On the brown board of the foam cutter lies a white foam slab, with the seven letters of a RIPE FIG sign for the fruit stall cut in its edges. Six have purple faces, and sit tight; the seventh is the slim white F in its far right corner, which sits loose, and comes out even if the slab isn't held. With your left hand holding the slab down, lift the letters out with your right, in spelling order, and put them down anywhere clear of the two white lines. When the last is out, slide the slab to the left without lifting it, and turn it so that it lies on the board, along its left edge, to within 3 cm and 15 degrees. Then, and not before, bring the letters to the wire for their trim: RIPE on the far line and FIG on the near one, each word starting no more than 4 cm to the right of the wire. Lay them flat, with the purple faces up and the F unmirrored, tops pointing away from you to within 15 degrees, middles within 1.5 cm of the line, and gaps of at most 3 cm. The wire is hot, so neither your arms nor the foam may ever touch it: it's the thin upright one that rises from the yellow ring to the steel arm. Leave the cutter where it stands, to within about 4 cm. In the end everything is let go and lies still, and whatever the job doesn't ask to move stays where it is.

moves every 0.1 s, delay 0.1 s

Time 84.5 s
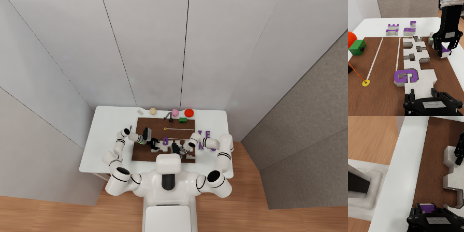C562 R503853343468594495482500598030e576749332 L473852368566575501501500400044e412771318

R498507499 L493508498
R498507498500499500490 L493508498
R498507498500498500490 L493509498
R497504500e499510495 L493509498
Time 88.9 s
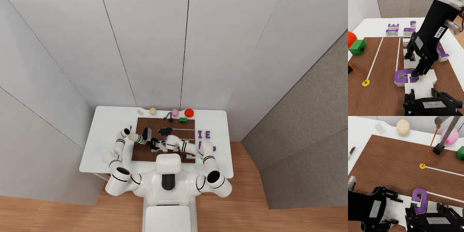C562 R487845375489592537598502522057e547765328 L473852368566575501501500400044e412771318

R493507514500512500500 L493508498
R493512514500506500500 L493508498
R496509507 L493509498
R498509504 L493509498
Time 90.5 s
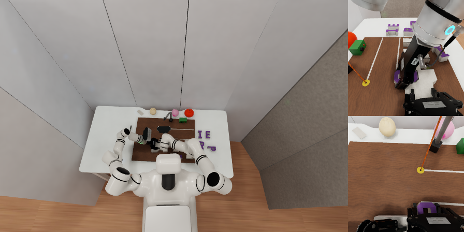C562 R484857384497592539600502502044e530758329 L473852368566575501501500400044e412771318

R500500500500500500490 L493508498
R500500500500500500490 L493508498
R500500500500500500490 L493509498
L493509498
L493508498
L493508498
L493509498
L493509498
L493508498
L493508498
L493509498
R500498500 L493509498
R500496501 L493508498
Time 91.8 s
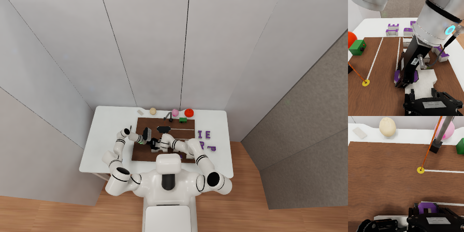C562 R484857384497592539600502502040e530758329 L473852368566575501501500400044e412771318

R500494501 L493508498
R500492501 L493509498
R500493501 L493509498
R500493501e501490506 L493508498
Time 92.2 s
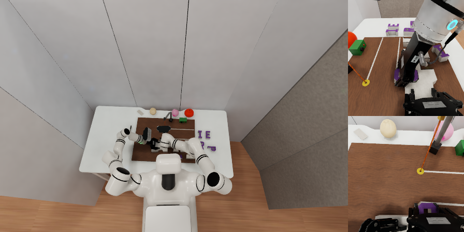C562 R484855384497592539600502502040e531757330 L473852368566575501501500400044e412771318

R500492501e501488507 L493508498
R500492502 L493509498
R500492502 L493509498
R500491502 L493508498
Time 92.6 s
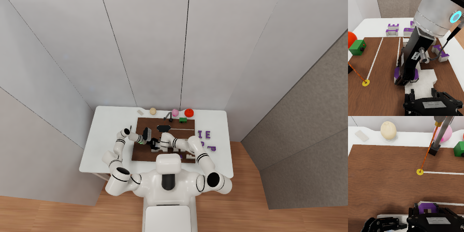C562 R484853384497592539600503502040e532754332 L473852368566575501501500400044e412771318

R500492502 L493508498
R500492503 L493509498
R500491503 L493509498
R500491503e500489506 L493508498
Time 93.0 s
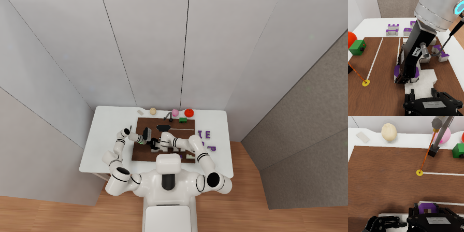C562 R484850384497592539600502502040e532753333 L473852368566575501501500400044e412771318

R500491503e500488506 L493508498
R500490504 L493509498
R501492503 L493509498
R503496503 L493508498
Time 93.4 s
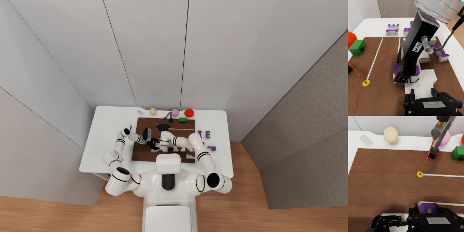C562 R483847384496592539600503502040e533749335 L473852368566575501501500400044e412771318

R502498502 L493508498
R502499502 L493509498
R502499502 L493509498
R502499502 L493508498
R502499502 L493508498
R502499502 L493509498
R501499502 L493509498
L493508498
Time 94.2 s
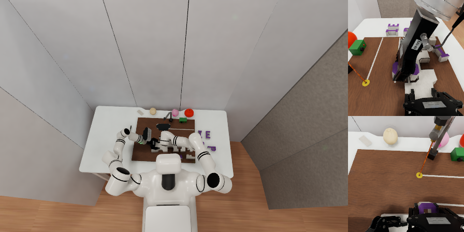C562 R484847384497592539600503502040e533749335 L473852368566575501501500400044e412771318

L493508498
L493509498
L493509498
R513500493499507500490 L493508498
R525500487499513500490 L493508498
R533500486499515500490 L493509498
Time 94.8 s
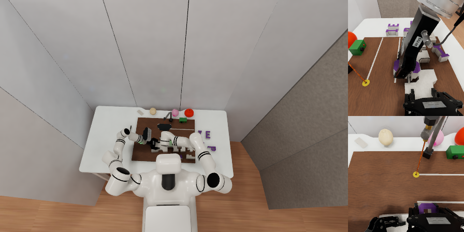C562 R487847383499592539600503494040e535749335 L473852368566575501501500400044e412771318

R533500486499515500490 L493509498
R534500485499515500490 L493508498
R533501484499516500490 L493508498
R534501484499516500490 L493509498
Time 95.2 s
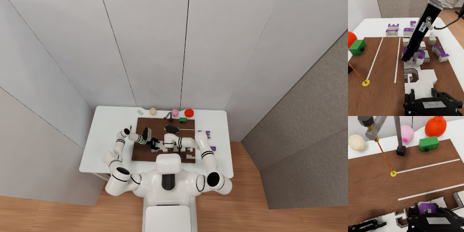C562 R500846377507593537596504471040e542750337 L473852368566575501501500400044e412771318

R533500484499516500490 L493509498
R534500484498516500490 L493508498
R533500485498516500490 L493508498
R533501484499516501490 L493509498
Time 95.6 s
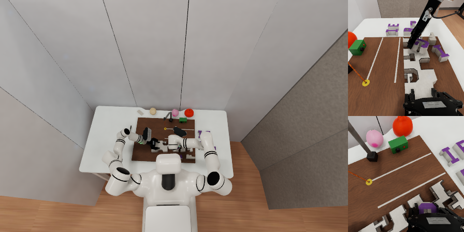C562 R514846371516593533586504449040e550751337 L473852368566575501501500400044e412771318

R533501483499516501490 L493509498
R534500483498516500490 L493508498
R533500484498516500490 L493508498
R533501483499516501490 L493509498
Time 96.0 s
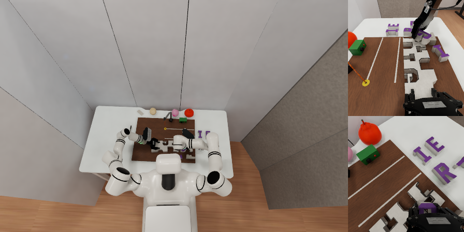C562 R527846365522594527571504430040e558752336 L473852368566575501501500400044e412771318

R533501483499517501490 L493509498
R534500484498517500490 L493508498
R534500483498516500490 L493508498
R534500482499516500490 L493497498500501505500
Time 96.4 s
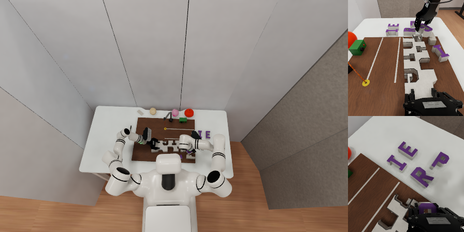C562 R540846359526595519552503414040e567753333 L473852368566575501501500400044e411771318

R533500482499517500490 L493486498500501507500
R533500483498517501490 L506485501501501509518
R533500483498516501490e525505483 L519491505502500511518
R533504483499517500490e522507482 L529495507502501511511
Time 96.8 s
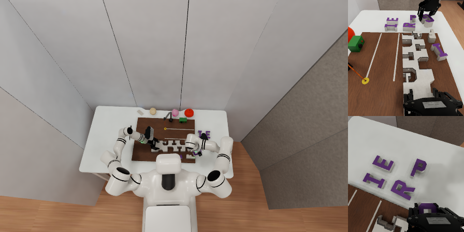C562 R553846353529595511530502405040e577754329 L473849368557582500502498400055e411770319

R531508482498518500490 L533497507502502510500
R519516489498515501490 L532497506502503509500
R509521495499512501490 L527498504502502507500
R501521496499509501490 L521499503501501506500
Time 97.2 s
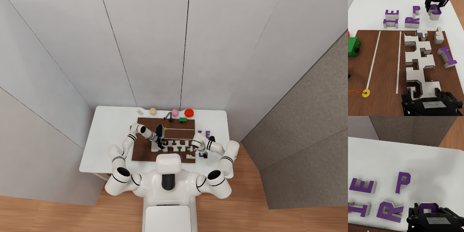C562 R564850349530595503507501400040e583756324 L484848370544590500501499400061e419768326

R499515496499506501490 L514499502501501504500
R499512497500504500490 L511500502501501502500
R499512498 L507503501500500502500
R498511498499501501490 L507502501500500502500
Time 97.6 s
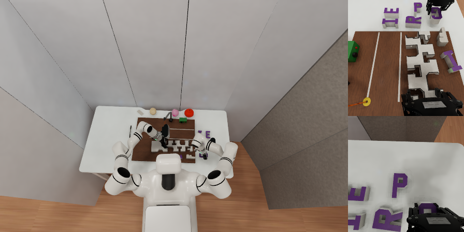C562 R565855348530595500498501400040e581759323 L489849371538592500500500400061e425767329

R498509498 L507501501
R498509498500502501490 L507502501500500501500
R498509498 L505502501500500502500
R498509497499501500490 L506501501
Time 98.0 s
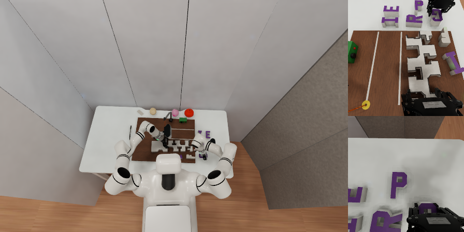C562 R565859348530596499497500400040e580761322 L491850372536593500500500400061e428766330

R498506498 L505501501
R497503499500500501514 L502501501e502495504
R498502500500500501509 Le500495504
R499501499500500500505 L500498503
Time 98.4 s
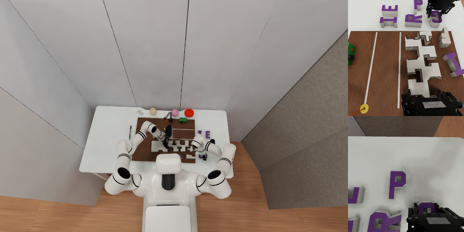C562 R565860348530596498496500400046e580762322 L493850371535594500499500400061e430765331

L500498502
hold
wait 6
L502503501500500501500
L504505502
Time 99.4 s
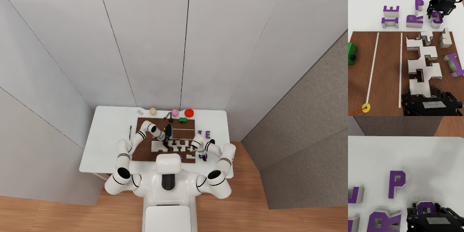C562 R565861347530596498496500400049e580762322 L492850372535594500500500400061e429764332

L504505500
L502505499
L502506499
L502507499
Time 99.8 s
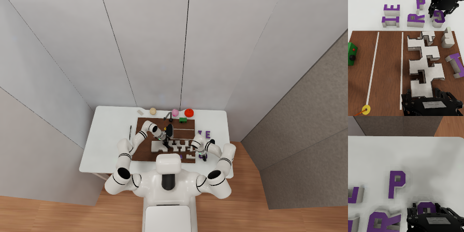C562 R565861347530596498496500400049e580762322 L494852373535594500500500400061e431764332

L503507499
L503508498
L503508498
L502506498e503496503
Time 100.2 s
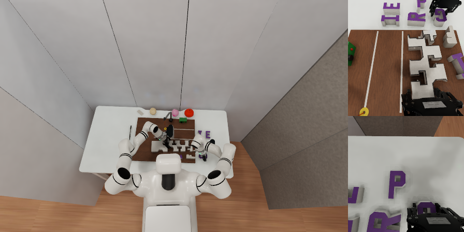C562 R565861347530595498496500400049e580762322 L494854373535594500500500400061e433765332

L502506499e503496504
L502505503
L500505501
L502503498
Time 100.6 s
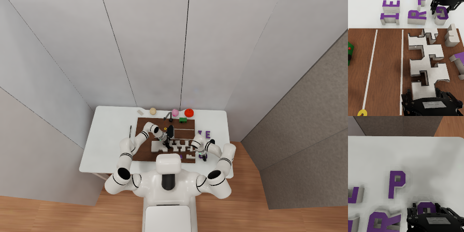C562 R565861347530595498496500400048e580762322 L495856373535594500500500400061e434764333

L501502498
hold
hold
hold
R500489500 L500501499500501500490
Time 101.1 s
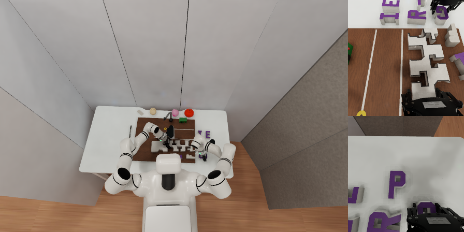C562 R565861347530595498496500400048e580761322 L496857373535594500500500400061e435764333

R500477500 L500501499500501500490
R502479503502492499500 L491501501500500500494
R503487503503484497500 L482500502
R502491501502482497500 L470500504500499501500
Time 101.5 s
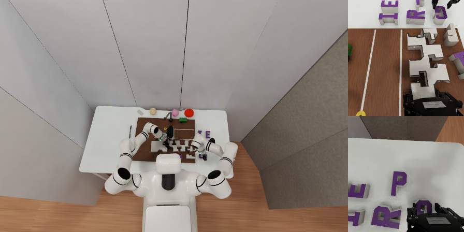C562 R564854347530595502504501400048e582759323 L494857372535594500499500400053e433764332

R502492502502481497500 L464501506500498501500
R503492503503481497500 L461501506
R502492503503482497500 L461501506499498500500
R501493503503482497511 L461500505
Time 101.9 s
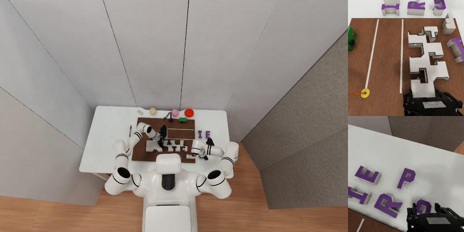C562 R564851348532594515532504405048e584757323 L482857373535594500500500400053e424765330

R500494503503482497511e507500494 L461501504500497501500
R500495504503482497507e508501492 L461501503
R500496503502482497500 L461501502
R499496504502482497500 L461500502500498501500
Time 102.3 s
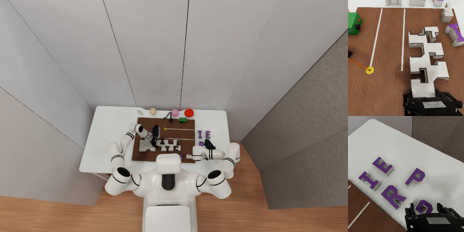C562 R563849349530591527558505418059e587757321 L468857374535594501502500400053e415764328

R498497506503481498500 L462500502
R497498507503481498500e511504485 L461500501500498501500
R498499507503482497500e512508480 L461501502499497501500
R498501504502484498500 L462501503499497501500
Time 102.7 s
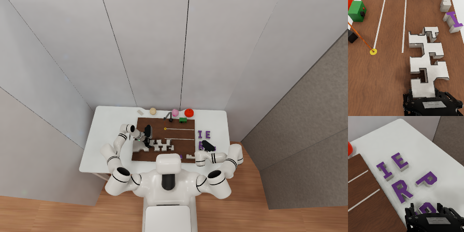C562 R562848352524589539579505439059e590756318 L454857374535594502504500400054e408764324

R497502504502482498500 L465500504500496501500
R498500508503482497500e513501482 L473500504500490501500
R497501508503482497500e514503478 L480500504500485500500
R498503504502483498500 L486500504501483500500
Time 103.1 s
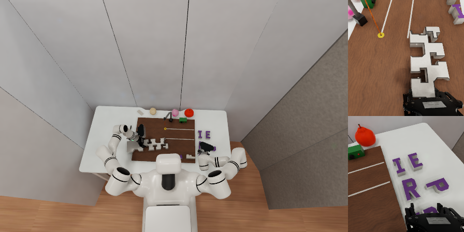C562 R559848354516586548593503464059e595756313 L443857375535594505516499401054e403763322

R498502505502482497500 L488501503500482501500
R499500509503482497500e513495482 L491501502500483501500
R498501509503482497500e514497477 L491500503501482501500
R503503501501492499500 L491500502501482500500
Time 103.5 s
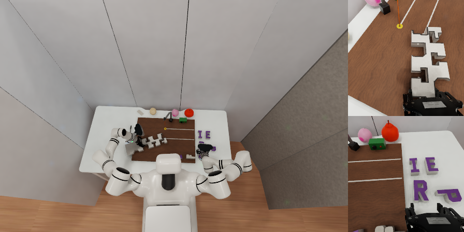C562 R556848357504584554600501491059e599755308 L439857376532594514542499409054e399765315

R504501499 L493501501501483500500
R503500500e503506486 L493501502500483501500
R502500501e502509482 L494501502500483501500
R501503496 L495500502500483500500
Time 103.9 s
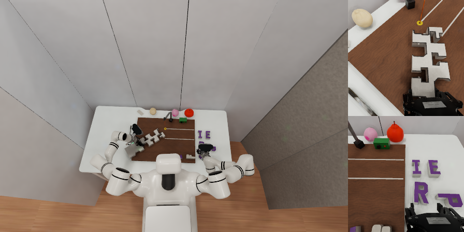C562 R557848358502583555600500496059e602755303 L437857377526594522566499425055e397767310

R500502497 L496500501501483500500
Re500508486 L496500501501482500500
Re500510482 L497501502500483500500
R500503496 L496501502500483500500
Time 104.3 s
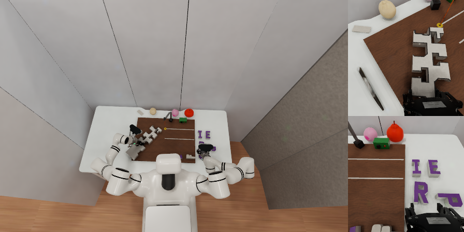C562 R557849358502584555600500496059e602757300 L435857378519594529584500446055e398770306

L496500501500483501500
R501499502 L496500501500482501500
R501499502 L497500502500482500500
Re499507487 L497501503500483500500
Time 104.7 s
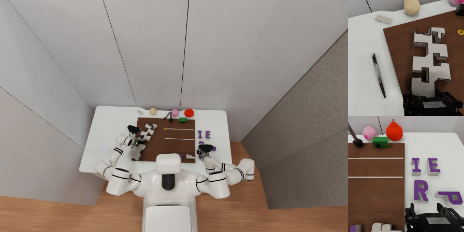C562 R557849357502584554600500495059e602758297 L432857379510594533596500471055e402773304

Re499508487 L497501503500483500500
R500502497 L497500502500483500500
L497500502500483500507
R500499502 L499499502500490500514e513506500
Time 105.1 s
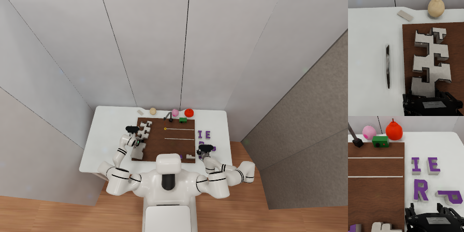C562 R557849357502584554600500495059e602759295 L430857380501594535600500498056e407777303

L502497501500498500507e507503501
L501489500500500500505
L500481501
Re499504493 L499477502
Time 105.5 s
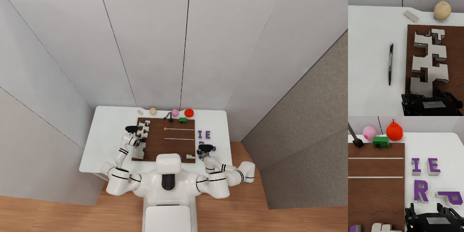C562 R557849357502584554600500495059e602760294 L431854380499594535600499504061e409778303

Re499504493 L499478502
R500501498 L498480502
L498483501
L498490501
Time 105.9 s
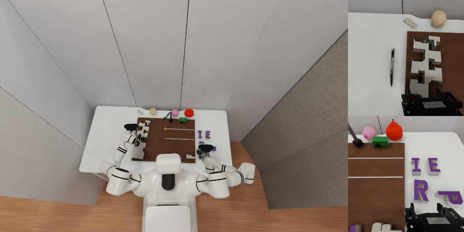C562 R557849357502584554600501495059e602761293 L431846380499594535600499504061e407776305

L499493501
L499492501
L499491502
L499491502
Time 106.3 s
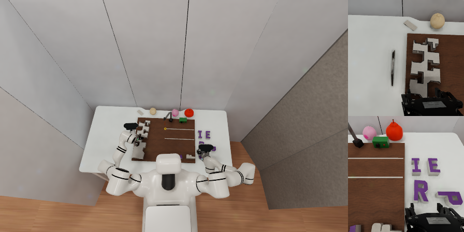C562 R557849357502584554600500495059e602761293 L431843380499594535600499504061e407775306

L499491501
L499491501
L499494501
L499497501
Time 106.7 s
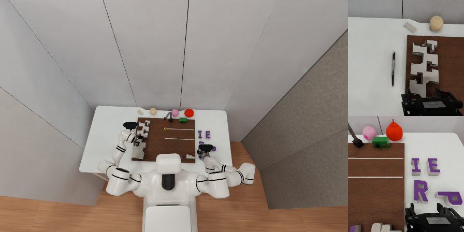C562 R557849357502584554600500495059e602761293 L431840380499594535600499504061e406775307

L499498501
L499498501
L499499501
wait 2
R499511507500505500500
R499521514500510500500
R496524516500507500500
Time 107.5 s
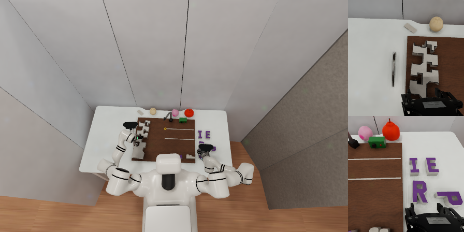C562 R558851359504584554600500492059e601762293 L431840381499594535600499503061e406774307

R496523515
R498516512
R498510508
R497504504500499500471
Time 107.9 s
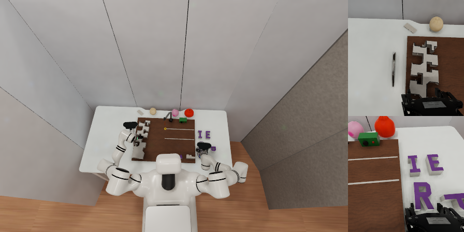C562 R558860364508584554599499486059e595768296 L431840381499594535600500503061e406774307

R498501501500499500471
R498500500500500500482
R499501500500500500489
R499501500500500500489
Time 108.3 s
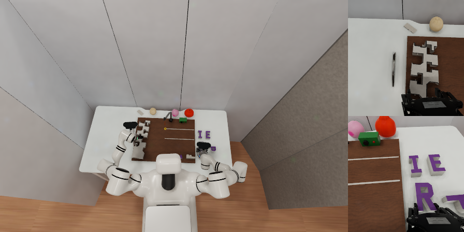C562 R558860365508584554599500487042e594768297 L431840381499594535600500503061e406774307

R499500500500500500489
R499495500
R499490500
R501480501
R503472502
R503471502e509491499
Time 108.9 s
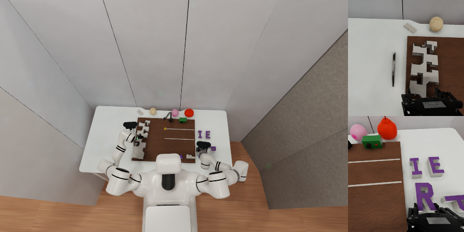C562 R557855364507584554599500487042e595766297 L431840381499594535600500503061e406774307

R504472501e508492498
R503485499
R503496500
R502499501
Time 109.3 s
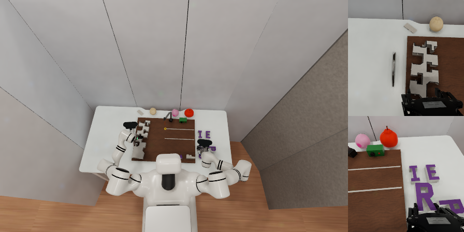C562 R557847365507584554599500487042e598764298 L431840381499594535600500503061e406774307

R502499501
R502499501
R502499501
R502499501
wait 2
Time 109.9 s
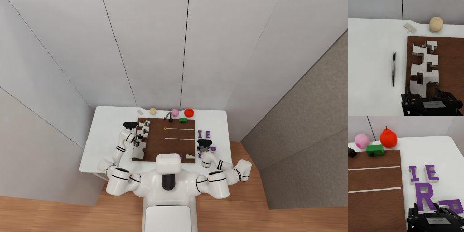C562 R557847365508584554599500486042e597764298 L431840381499594535600500503061e406774307

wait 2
R489501507
R478503514500499500490
R468503518
R467503518500498501490
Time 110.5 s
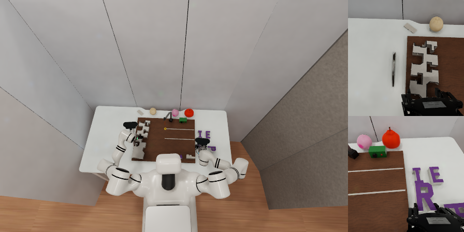C562 R553847369508584554599499487042e593766302 L431840381499594535600500503061e406774307

R467503518
R467504518500498501490
R467504518
R467503517500498501490
